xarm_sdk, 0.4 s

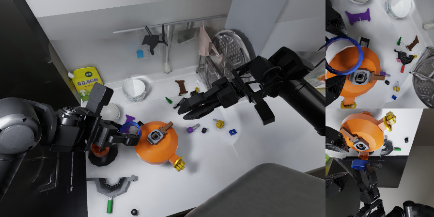R 417 -61 289, 1 87 -49, 0 49 87, 40. L 447 113 198, 26 -55 -80, -76 -63 18, 76. Camera 143 81 766, 54 -15 -83, -26 -97 0
right.set_servo_cartesian([417.4, -60.9, 289.0, 119.6, 0.3, 179.7])
right.set_gripper_position(368)
left.set_servo_cartesian([447.4, 112.9, 198.2, 167.3, -35.3, -43.1])
left.set_gripper_position(698)

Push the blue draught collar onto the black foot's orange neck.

right.set_servo_cartesian([417.3, -60.8, 288.8, 119.7, 0.2, 179.7])
right.set_gripper_position(371)
left.set_servo_cartesian([454.2, 137.6, 187.1, 169.2, -32.7, -39.2])
left.set_gripper_position(312)
